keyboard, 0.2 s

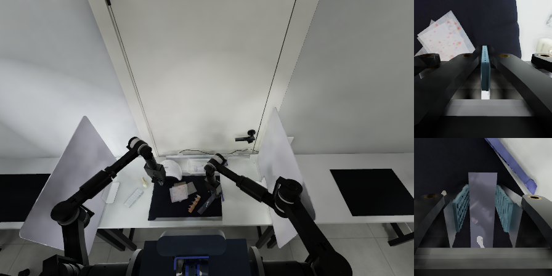R 48 1189 554, 11 99 8, 76 -3 -65, 30. L -279 1070 576, 2 100 7, -97 0 24, 0. Camera 1206, 0 75 66, 100 0 0

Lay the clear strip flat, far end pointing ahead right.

R> f1 x2
